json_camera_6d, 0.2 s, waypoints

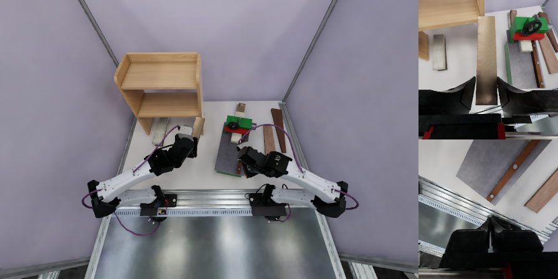R 180 157 805, -23 10 97, 90 -37 25, 0. L -92 28 818, 24 -48 85, 97 18 -17, 51. Camera 964, -1 -52 -85
{"right": {"position": [0.180, 0.157, 0.805], "rotation": [-0.379, -0.925, 0.009, 0.897, -0.365, 0.247], "gripper": 0.000}, "left": {"position": [-0.092, 0.028, 0.818], "rotation": [0.069, -0.860, -0.506, 0.969, 0.179, -0.172], "gripper": 0.051}}

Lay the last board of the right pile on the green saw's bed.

{"right": {"position": [0.180, 0.157, 0.805], "rotation": [-0.375, -0.927, 0.008, 0.899, -0.361, 0.247], "gripper": 0.000}, "left": {"position": [0.016, 0.128, 0.855], "rotation": [0.100, -0.855, -0.510, 0.941, 0.247, -0.230], "gripper": 0.037}}
